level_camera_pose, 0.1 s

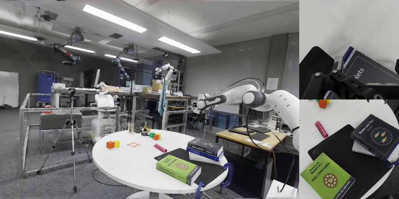R 500 336 1348, 4 98 17, 99 -2 -13, 87. Camera 549, 1 7 100, 100 -8 0
R625584587504598517599498487087

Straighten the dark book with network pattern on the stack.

R625585589502599517599500488088
